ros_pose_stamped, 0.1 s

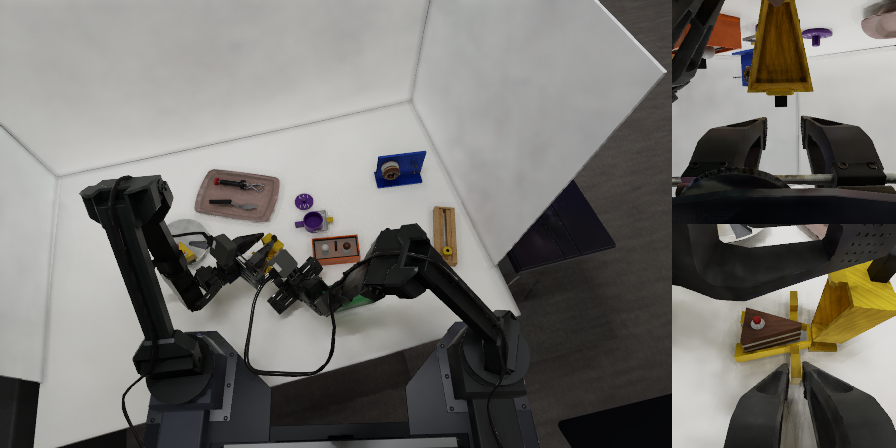R 239 142 20, 57 59 -57, 72 -69 0, 8. L 290 161 110, 70 -68 -20, 70 72 2, 26. Camera -118 6 942, 47 -2 -88, -5 -100 -1
right_pose: {position: {x: 0.2392, y: 0.1419, z: 0.0196}, orientation: {x: -0.815, y: -0.347, z: -0.428, w: 0.181}}
right_gripper: {position: 0.0078}
left_pose: {position: {x: 0.2899, y: 0.1607, z: 0.1096}, orientation: {x: 0.297, y: 0.716, z: -0.232, w: 0.588}}
left_gripper: {position: 0.0261}

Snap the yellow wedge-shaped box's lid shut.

right_gripper: {position: 0.0000}
left_pose: {position: {x: 0.2937, y: 0.1552, z: 0.1055}, orientation: {x: 0.299, y: 0.715, z: -0.229, w: 0.589}}
left_gripper: {position: 0.0264}
